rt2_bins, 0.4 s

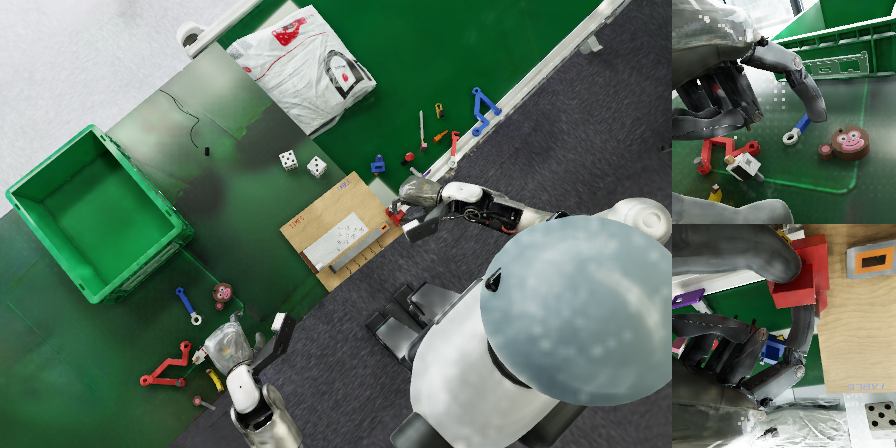R 310 -116 52, 4 51 -86, 97 17 15, 10, tips 89 107 102, 39 130 130, 15 103 70, -4 109 76, -20 105 68. L 354 358 148, 17 -17 -97, -98 1 -17, 55, tips 98 -97 97, 41 -161 135, 15 -101 70, -3 -112 70, -17 -107 70. Camera 246 168 1236, 14 -12 -98, -68 -73 -1

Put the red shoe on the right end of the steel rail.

0 131 132 125 129 127 128 255 128 128 128 128 128 128 128 128 128 128 128 128 128 128 128 128 128 128 128 128 128 81 128 128 128 128 128 128 128 128 128 128 128 128 128 128 128
